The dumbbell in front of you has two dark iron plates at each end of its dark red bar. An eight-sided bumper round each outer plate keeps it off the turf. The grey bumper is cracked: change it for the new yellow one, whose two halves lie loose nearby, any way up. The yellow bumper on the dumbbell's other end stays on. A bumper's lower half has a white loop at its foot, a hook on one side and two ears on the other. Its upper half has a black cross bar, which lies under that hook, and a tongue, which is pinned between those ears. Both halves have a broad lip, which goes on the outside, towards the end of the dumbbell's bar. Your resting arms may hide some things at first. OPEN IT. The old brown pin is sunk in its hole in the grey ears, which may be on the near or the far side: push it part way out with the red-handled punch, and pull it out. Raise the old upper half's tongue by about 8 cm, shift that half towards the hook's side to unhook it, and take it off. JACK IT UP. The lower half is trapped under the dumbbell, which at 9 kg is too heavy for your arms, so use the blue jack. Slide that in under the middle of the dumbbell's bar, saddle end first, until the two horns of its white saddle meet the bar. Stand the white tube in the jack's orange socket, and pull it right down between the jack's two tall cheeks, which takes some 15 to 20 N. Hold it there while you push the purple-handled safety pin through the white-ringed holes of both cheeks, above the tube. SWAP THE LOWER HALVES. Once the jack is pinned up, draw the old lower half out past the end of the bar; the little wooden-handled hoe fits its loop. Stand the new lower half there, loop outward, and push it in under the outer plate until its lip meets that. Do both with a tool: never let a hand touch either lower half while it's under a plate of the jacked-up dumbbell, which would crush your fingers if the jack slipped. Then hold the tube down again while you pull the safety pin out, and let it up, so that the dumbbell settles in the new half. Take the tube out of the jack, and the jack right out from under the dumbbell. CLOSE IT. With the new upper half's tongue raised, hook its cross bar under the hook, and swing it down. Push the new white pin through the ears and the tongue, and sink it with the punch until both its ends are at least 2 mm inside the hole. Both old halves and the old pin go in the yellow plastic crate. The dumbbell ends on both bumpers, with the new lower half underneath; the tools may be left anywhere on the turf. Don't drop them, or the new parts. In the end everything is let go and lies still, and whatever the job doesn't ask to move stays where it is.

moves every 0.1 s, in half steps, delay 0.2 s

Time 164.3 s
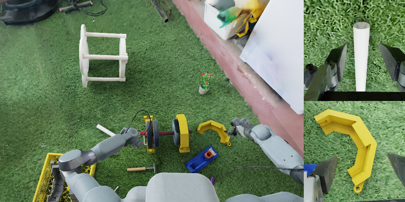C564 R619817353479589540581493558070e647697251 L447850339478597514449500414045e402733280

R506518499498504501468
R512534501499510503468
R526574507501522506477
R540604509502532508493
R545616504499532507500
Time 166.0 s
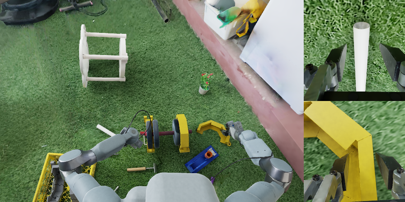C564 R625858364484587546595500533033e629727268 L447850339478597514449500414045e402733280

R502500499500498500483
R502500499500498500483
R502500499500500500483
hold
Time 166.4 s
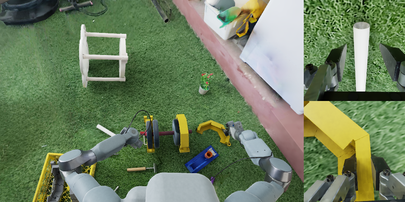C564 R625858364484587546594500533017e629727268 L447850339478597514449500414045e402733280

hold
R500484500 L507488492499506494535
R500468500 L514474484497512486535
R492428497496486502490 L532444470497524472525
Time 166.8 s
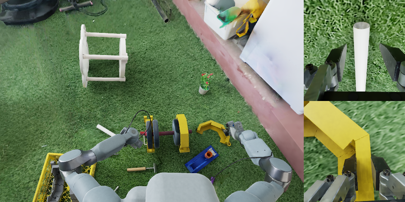C564 R625858364484588546594500533017e630726268 L447850339479597514448501415050e401732279

R483396497494472505490 L549422459498536461507
R467372492494458510490 L567412455500548455500
R455366482491448513490 L578412456502554456500
R443366480496444518490 L586414457503556458500
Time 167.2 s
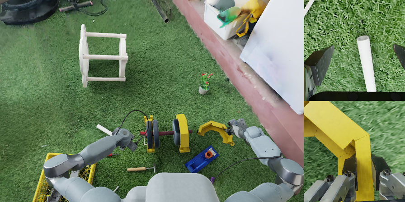C564 R623844361476589538589504546017e636717265 L455839333503599513433512427080e391723272

R441368485501444520490e516458496 L585414464506556459500
R433378483506446521490e512472492 L587416467506556459500
R422382488512448523490 L588418466505556462500
R410390485519448524490 L587422469506552463500e502500504
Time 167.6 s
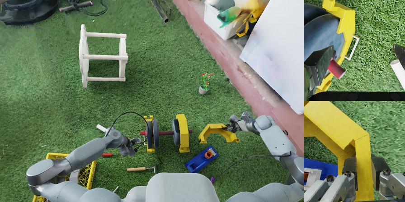C564 R610819354452586520562516577017e641706265 L473822323538592506416537460080e382713266

R402398480524448526490 L586426470507548465500e508508512
R392416469531450525490 L579438469502540470500
R386428466534452523490 L568446475503532474500
R378450450535454520490 L561450478504524478500
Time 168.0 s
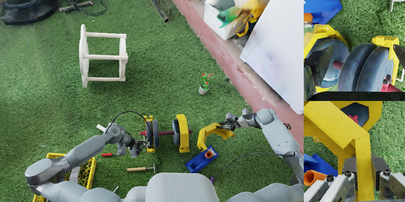C564 R594800351434575510530514594017e642702264 L489808316559580492419558490080e382712267

R375466440534456519490 L557454471502522481500
R379490425532460515490e503520474 L561452465502520481500e511464548
R381502419531464513490e502524472 L562448464502518481500
R392518407525470510490 L560448458502510481500
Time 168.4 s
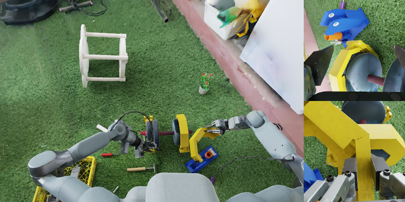C564 R567790340422562503493488599017e643702261 L504796310571568479432573507080e385709275

R400528405522474507490 L561448456502502481500
R423532409513480504490 L544462462500500487500
R436530418507486505490 L527474473498500492500e497482508
R458518447504492504490 L511486490e500476513
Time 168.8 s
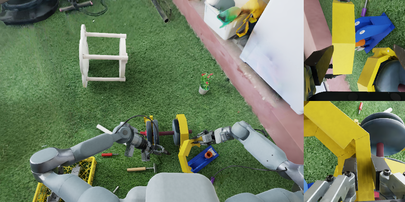C564 R547795323419558497475469592017e644706257 L516786302577559476442581512080e386707278

R473510464501494502490 L502496495
R487502487
R493498495e498510492
R496498497e500508491
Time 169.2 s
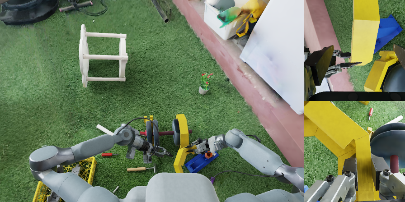C564 R540799313418558494470467589017e644708255 L518784300579557476444582511080e386705279

R496498500
R496496500
R496496502
R496496502
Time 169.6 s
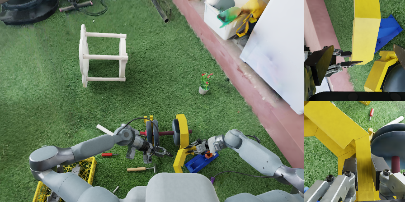C564 R540800313418558494470467589017e643709254 L518784300579557476444582511080e386705279

R498498501
R498496501
R498496501
R498496501
R498496501
R498496501
R497498499
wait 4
L511508508501502497500
L521516514501504493500
L537536528500510491500
L549550543499512489500e566530572
L555550542499510489500e569524575
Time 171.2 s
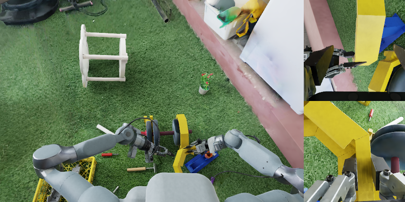C564 R540799313418557494470466589017e643709254 L522785301580553474448584513080e389708283

L544554534501508493500
L539542514
L532536497e537504533
L522524491e527488531
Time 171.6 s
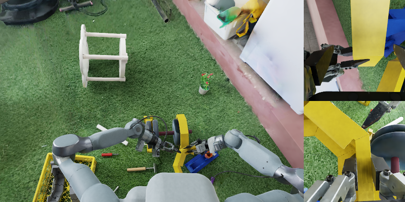C564 R540799313418557494470466589017e643709254 L533793307582547468456588517080e401713295

L514516493
L504510500501500502460
L501504502501500502460
L498504501500500500460e508482516
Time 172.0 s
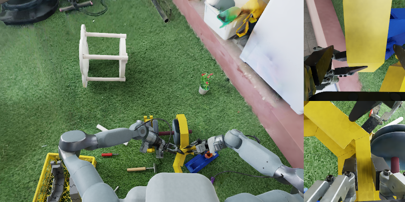C564 R540799313418557494470466589017e643709254 L538797306582547468456588517075e406713299

L503500501500500500460e508482516
L500500500500500500460
L503498501500500500460
L502498499
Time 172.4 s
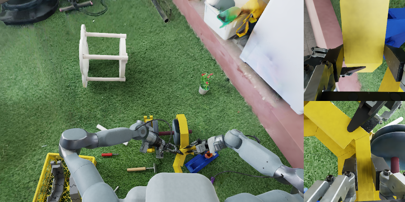C564 R540799313418557494470466589017e643709254 L537797306582547468456588517051e407711301

hold
R500500500500500500526
R500500500500500500526
R500500500500500500522
R503502501500500500507 L503496501
L503496501
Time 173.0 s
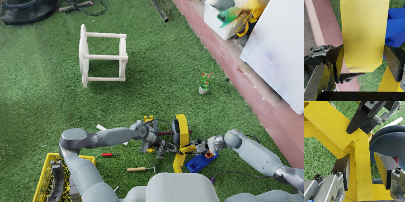C564 R539799313418557494470466589038e643709254 L537798306582548468455588517051e407711301

hold
hold
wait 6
R511492499 L497500499
R522484500 L496502500
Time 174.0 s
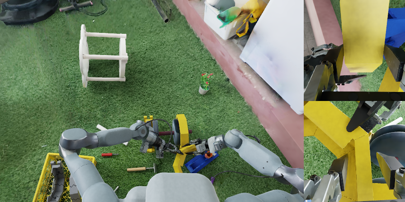C564 R540799313418557494470466589042e644709254 L537797306582547468456588517051e407711301

R550466506 L493502499
R569452512 L491504500e505476515
R579456532504500498540 L486492507506498504490e499458516
R577466546503498496540 L483482515513498507490
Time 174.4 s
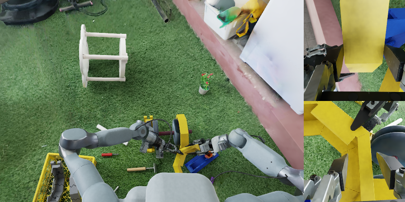C564 R546795313418556493470467589042e645706252 L537797306582547468456588516051e406710301

R556476570503496496540 L472450534524494512490
R535484587503496496529 L460428549534490519490
R502492609503496496518e463556568 L452404565544486520490
R486498624504494494508e449562584 L449400567549484522490
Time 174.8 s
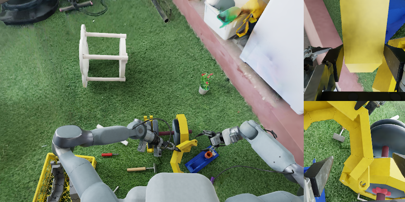C564 R558789322419558491466467588088e644704255 L532792312579557478448582525051e402700300

R461500627504494494500 L441404570550478524490
R453506625503494492500 L439410574551474526490
R437508615504494491500 L432422575546470528490
R427514604504494489500 L429428572541466528490
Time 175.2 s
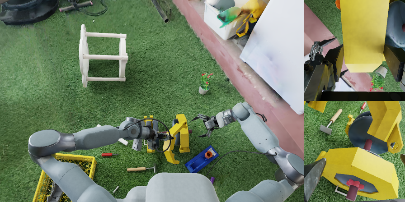C564 R552789345422561487460467585100e633714273 L519775329567573512429558540051e390686292

R415518588504492489500 L424454563529460530490
R406520579504492489500 L419480552517456534490e516500523
R398524565504492489500 L422532528497458538490e539514550
R395524558504494487500 L426570509480456535490
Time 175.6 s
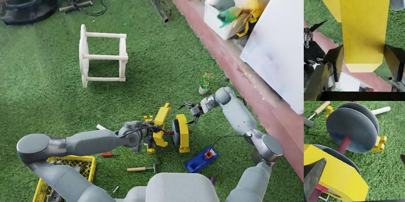C564 R538791362426566485453467582100e617718291 L505765342545578544411534532051e387680288

R393526545506494486500 L436594497472464532490
R392524539507492487500 L444596495470472529490
R408520527505494488500 L470582498480484519490
R425516520505496488500 L492566506492490511490
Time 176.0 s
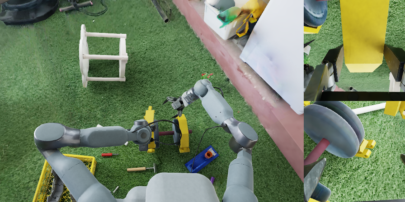C564 R515796373433572483446469578100e595718306 L491776344511590542401511502051e397683299

R458512515504498491500 L501544506496496506490
R471506510 L500530504
R496504509 L496514506
R501502506e496488506 L494506505
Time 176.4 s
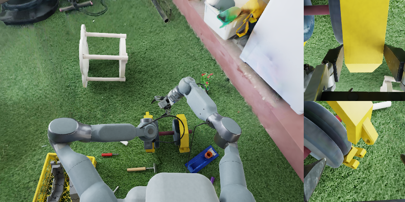C564 R497800377439577482440470574100e578717312 L490790343500595533400502494051e405688306

R504500504e501488506 L492502506
R506500504 L491500505
R504498503 L493500504
R502498504 L493500504
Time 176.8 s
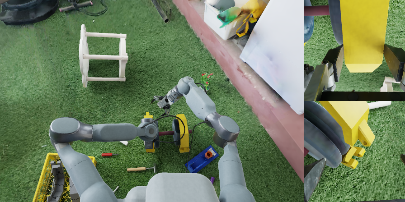C564 R496800377439577482440470574100e577716312 L490791343500595532400502494051e406688307

R502498504 L493500504
L493500504
L493500504
L495500503
L496500502
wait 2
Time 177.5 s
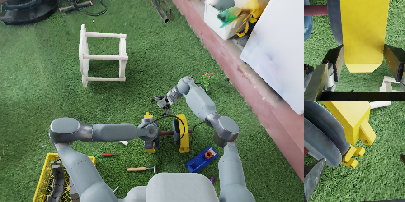C564 R496800377439578483440470574100e577716313 L489791344499594533400501494051e406689307

hold
L504506496502500499490
L508512489
L512514480
L511510481
L506512490
L504518494e510494506
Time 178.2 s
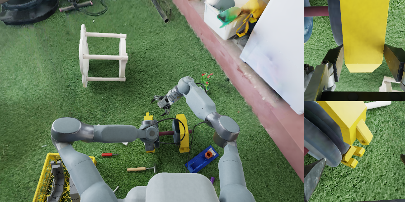C564 R496800378439578483440470574100e577716313 L490793343499594534400502493051e407690307

L503522496e511494508
L498520501
L499520503
L502524499500498500490
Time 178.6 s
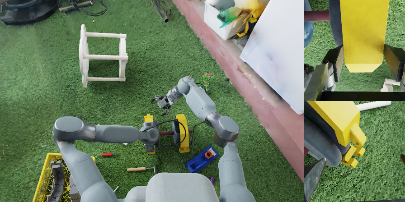C564 R497800378439578483440470574100e577716313 L491796341499594534400502494051e409690308

L501518497
L501512497
L501506506
L501504511
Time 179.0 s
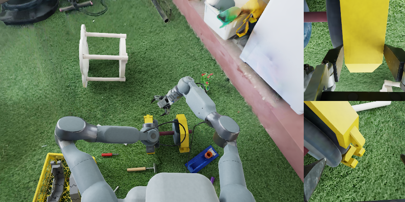C564 R497800378439578483440470574100e577716313 L491800341499594534400502493051e410691309

L501502515
L500500518
L500498518
L501496515
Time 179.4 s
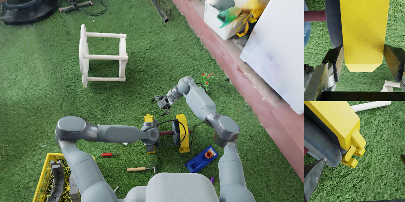C564 R497800378439578483440470574100e577716313 L491800343499594533400501493051e410691309

L502504517495500498490
L500510522487500497490
L498520532479500497490
L499526538474498497490
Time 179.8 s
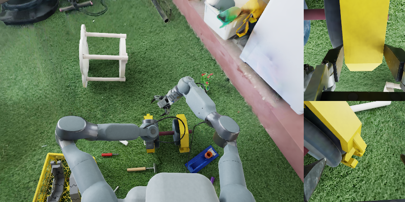C564 R497800378439578483440470574100e577716313 L491801345500595530400502494051e410691309

L498520537481498498490
L498514528486498498490
L501508511493498499490
L501502506
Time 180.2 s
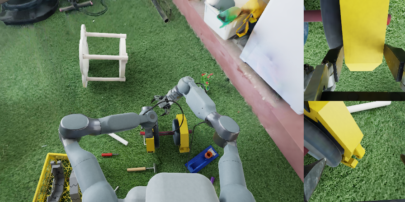C564 R497800378439578483440470574100e577716313 L490805351501599515400502494051e413692311

hold
L504500498
L504500498
L504500498
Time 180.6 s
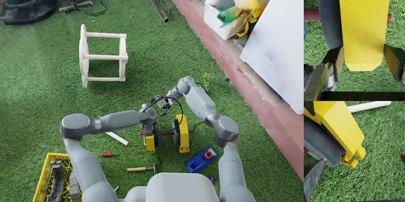C564 R497800378439578483440470574100e577716313 L490806352501599514400502493051e414692312

L504500498
L504500498
L503502496
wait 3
L502500504497500499490
L504502507
L502506513494500501490
L499510512491500500490
L498514514490498498490
L499516516487498497490
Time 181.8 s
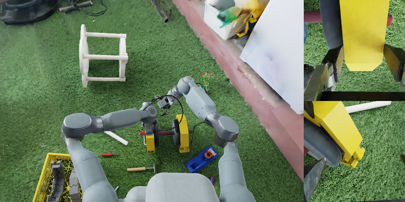C564 R497800378439578483440470574100e577716313 L490807353501600509400501493051e416693312

L500512513490500498490
L500508513
L501504506
hold
